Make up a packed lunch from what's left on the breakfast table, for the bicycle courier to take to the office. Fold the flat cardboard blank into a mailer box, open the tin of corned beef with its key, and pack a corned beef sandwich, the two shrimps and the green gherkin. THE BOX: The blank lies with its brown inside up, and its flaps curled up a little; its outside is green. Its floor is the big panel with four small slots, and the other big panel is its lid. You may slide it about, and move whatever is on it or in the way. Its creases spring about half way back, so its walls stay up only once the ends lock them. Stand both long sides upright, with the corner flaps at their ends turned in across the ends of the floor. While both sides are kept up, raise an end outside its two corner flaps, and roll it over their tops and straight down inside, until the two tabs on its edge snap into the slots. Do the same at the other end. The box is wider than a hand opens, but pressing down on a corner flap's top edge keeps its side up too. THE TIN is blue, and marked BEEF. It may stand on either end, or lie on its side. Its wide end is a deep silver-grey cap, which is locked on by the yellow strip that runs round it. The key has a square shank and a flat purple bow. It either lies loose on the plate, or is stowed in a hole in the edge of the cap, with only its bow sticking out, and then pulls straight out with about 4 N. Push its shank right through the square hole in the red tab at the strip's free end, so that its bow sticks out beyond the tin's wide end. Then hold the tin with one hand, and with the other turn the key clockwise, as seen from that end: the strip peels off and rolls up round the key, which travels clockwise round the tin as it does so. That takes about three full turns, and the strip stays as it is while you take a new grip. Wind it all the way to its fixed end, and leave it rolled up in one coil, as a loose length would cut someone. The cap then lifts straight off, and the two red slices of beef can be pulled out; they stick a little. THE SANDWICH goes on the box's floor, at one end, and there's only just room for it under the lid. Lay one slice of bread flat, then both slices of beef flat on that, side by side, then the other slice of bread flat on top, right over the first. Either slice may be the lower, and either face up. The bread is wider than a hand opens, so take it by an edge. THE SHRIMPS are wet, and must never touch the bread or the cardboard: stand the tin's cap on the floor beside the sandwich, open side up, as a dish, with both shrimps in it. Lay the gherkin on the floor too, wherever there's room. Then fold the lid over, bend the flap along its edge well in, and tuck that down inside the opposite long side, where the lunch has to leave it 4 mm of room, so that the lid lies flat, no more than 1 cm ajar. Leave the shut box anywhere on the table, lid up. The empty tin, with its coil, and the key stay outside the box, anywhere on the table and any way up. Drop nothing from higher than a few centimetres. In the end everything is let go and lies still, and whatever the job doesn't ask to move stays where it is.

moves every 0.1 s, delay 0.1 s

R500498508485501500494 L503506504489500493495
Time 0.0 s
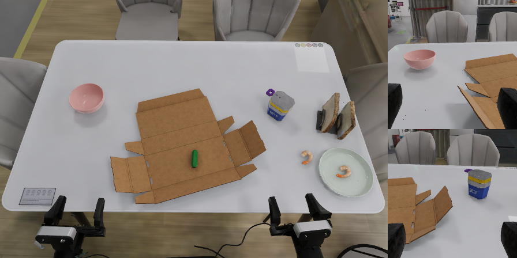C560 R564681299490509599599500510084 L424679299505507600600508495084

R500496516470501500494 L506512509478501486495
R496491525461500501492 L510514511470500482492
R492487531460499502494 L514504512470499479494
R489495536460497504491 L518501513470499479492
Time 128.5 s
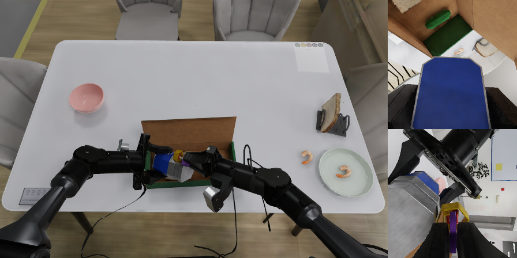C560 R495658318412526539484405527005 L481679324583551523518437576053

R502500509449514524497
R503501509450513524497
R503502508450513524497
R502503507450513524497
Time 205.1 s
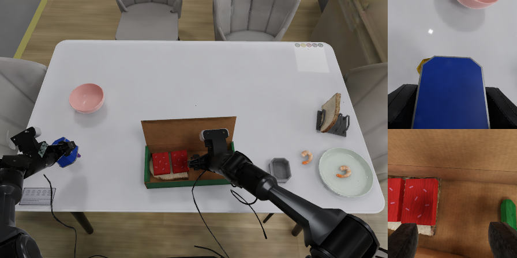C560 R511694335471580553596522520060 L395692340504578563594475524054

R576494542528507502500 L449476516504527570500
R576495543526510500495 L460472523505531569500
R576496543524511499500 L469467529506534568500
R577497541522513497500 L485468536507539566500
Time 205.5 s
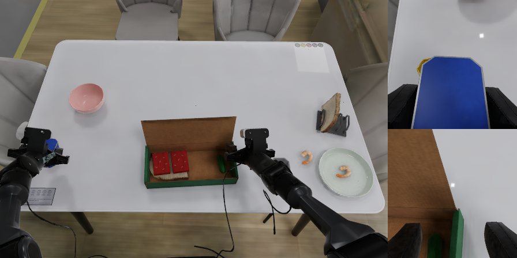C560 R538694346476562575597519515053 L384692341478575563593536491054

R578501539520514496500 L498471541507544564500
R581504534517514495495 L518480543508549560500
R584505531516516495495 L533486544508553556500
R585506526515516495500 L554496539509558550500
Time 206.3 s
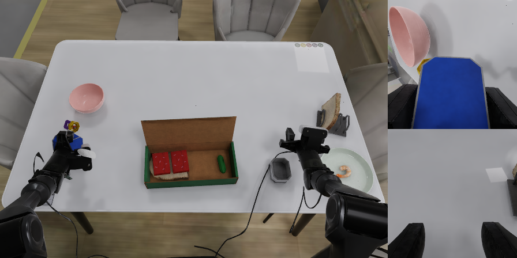C560 R592703362512541591599505485048 L399704351491561579481577439053

R588506502512516492495 L548489511512530507500
R560500502511511494500 L531479513513517501500
R532492503509506497500 L525477513513513498500
R512487505508502498500 L524478513513512498500
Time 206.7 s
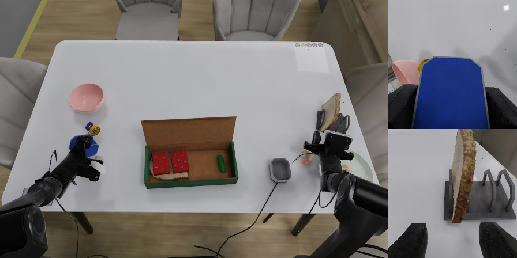C560 R614709361527535589596500471044 L408708351504562579460573444053

R508485506508501498500 L524478513513512498500
R508485506508501498500 L521479512512511498500
R508486505508502498500 L518482510510508497500
R506488504507501499500 L513485508508506497500
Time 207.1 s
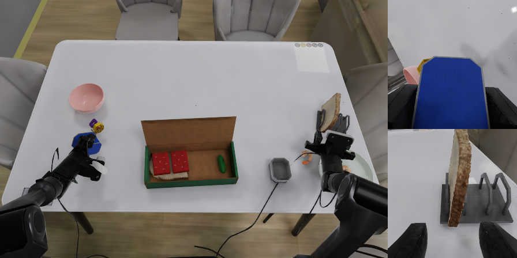C560 R615708362528533590596500470044 L411706352509558581456575451053

R504493502504501500500 L509487507507503497500
R503496501 L506490505505502497500
L503493504504501498500
L501496502
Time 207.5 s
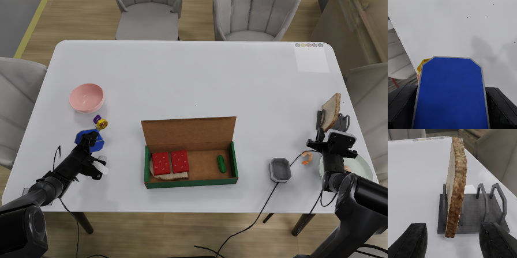C560 R617705363529529591595500470044 L414704354513554583456578457053

L499498501
L498499501
hold
hold
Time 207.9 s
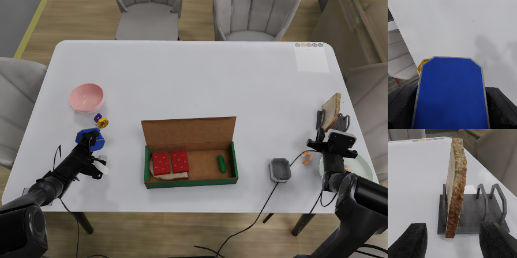C560 R617705363529528591595500470044 L415703354514552584456579458053

hold
hold
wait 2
R504507511501500502500 L500505500
R508512519502501505500 L500509500
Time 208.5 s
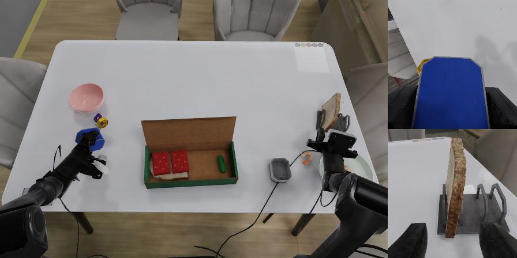C560 R617706363529528591595501470044 L415703354514552584456580458053

R507512518502501505500 L500508500
R505509517 L500511499
R504506516 L501513498
R501503513 L501511497
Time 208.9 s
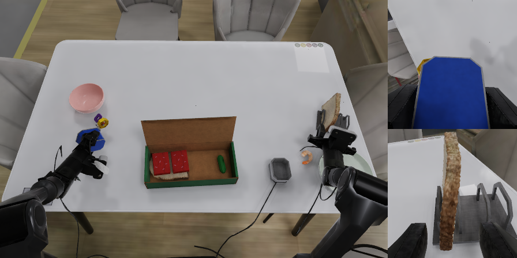C560 R620709369529528591595505468044 L414706355514552585456580458053

R499504512 L502511496
R499505511 L502510496
R499504511 L502510496
R499503510 L502509496
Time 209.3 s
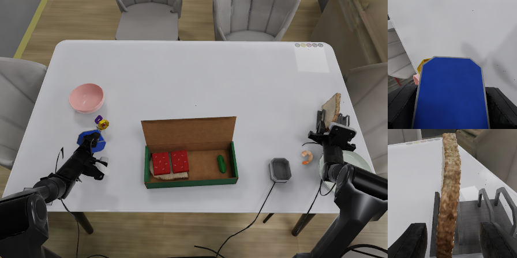C560 R622711373529527592595506468044 L414709355513552585456580458053

R497502507 L502509496
R496501504 L502510496
R496500502 L502510496
R496499502 L502509496
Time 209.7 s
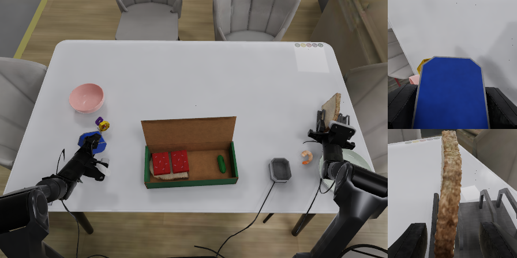C560 R622712375529527592595506468044 L414711355513552584457580458053

R496499502499499500495 L502505496499500500515
R497499501499499500495 L503503496499501500515
R498498501500499499490 L503502496499501500509
R499497501500499499490 L503503496
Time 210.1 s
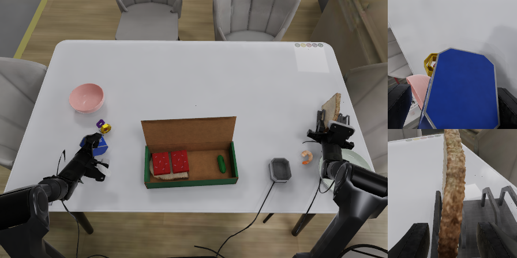C560 R622712375529529591595506468037 L413712355513552585457580458067

R499497501500499499490 L503503496
R499497500500499499490 L503503496
R499497500501500499490 L503502496
R499497500501500499490 L502502497
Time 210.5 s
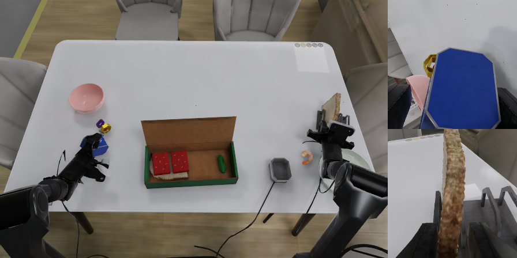C560 R622712375529529591595506468022 L414713355513552585457580458067

R499498500500500500491 L501501498
R500499500500500500492
R500500500500500500494
R500500499500500500495
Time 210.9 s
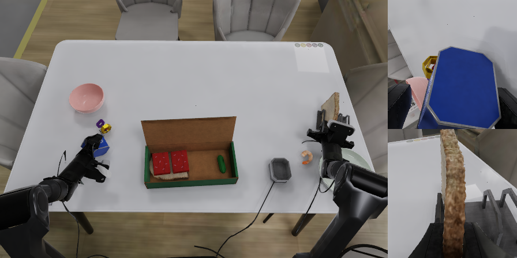C560 R621712375529528591595506468008 L414713354514552584457580458067

R500500499500500500495
R500500499500500500495
hold
hold
R501500500500500500505
R501500500
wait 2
R499481497 L499498493
R498461495 L498494487
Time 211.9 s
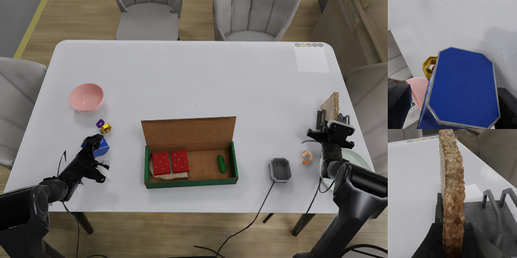C560 R621711375529528591595506468006 L414713354514552584456580458067

R498447493 L497488481
R496443493 L495484479499500500500
R482463472495495493500 L494480476
R468483452491490486500 L494478474
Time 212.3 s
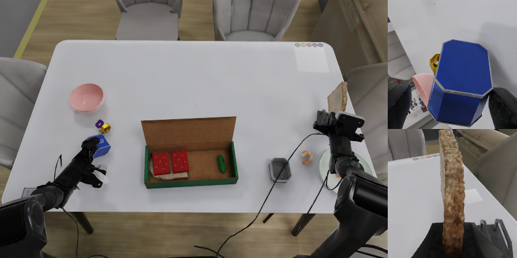C560 R619693373528526592595504470006 L414707348514551585455580459067

R456499440489485480500 L495471476
R450506439489482477500 L496466480497499499500
R446508444491479475500 L496461484497498499500
R443510447493477474500 L494458487496497499500
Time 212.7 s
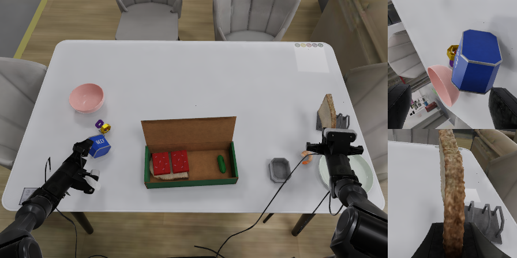C560 R605689353518531593597481487006 L414694340516550585454580461067

R440513452495474473500 L492473494497496499500
R438516456495472472500 L490491499497495498500
R439516464497471473500 L489503502497495499500
R440516469499470473500 L488504504497494498500
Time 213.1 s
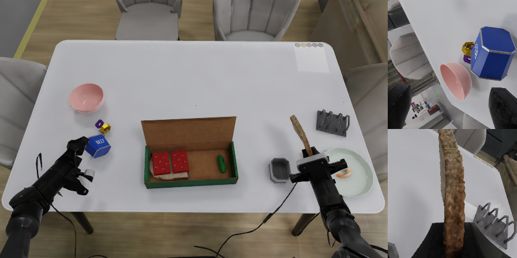C560 R585689336499530595585449517006 L415685337517551584453579462067

R442515476501469475500 L489504505498494498500
R445514481502468476500 L489503505499494499500
R448511487504468477500 L489504504499495499500
R451509491505468478500 L491505503498496500500
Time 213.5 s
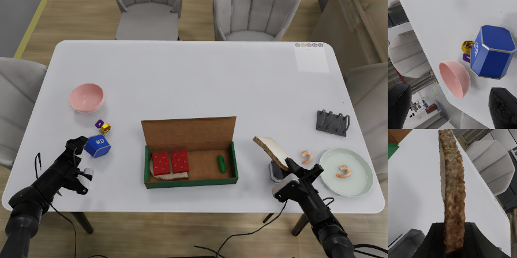C560 R566689327473529592552424539006 L414685338516551584454580460067

R454507496507469480500 L495504502
R456504500508469480500 L497503501
R459502506510469482500
R461503510510469483500
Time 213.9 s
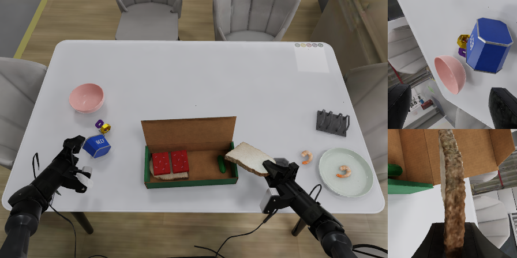C560 R549686325446527580512409539006 L412686338513553584455579458067

R461505514511470484500
R461506517512470485500
R459509519512471487500
R456512520512473489500
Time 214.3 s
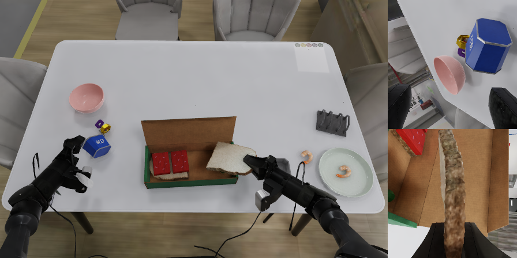C560 R535683328425527560479404518006 L412686338513553584456579458067

R445517521506479495500
R436521522500484499500
R431524522495488501500
R431526525494491501500
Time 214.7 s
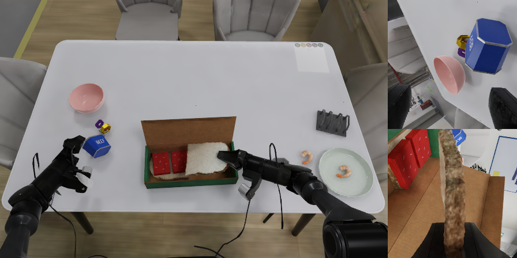C560 R515684331411527537470405497006 L412686338513553584456579457067

R430526525494493500500
R430526524495493500500
R454522519495497499500
R479518514494502500500
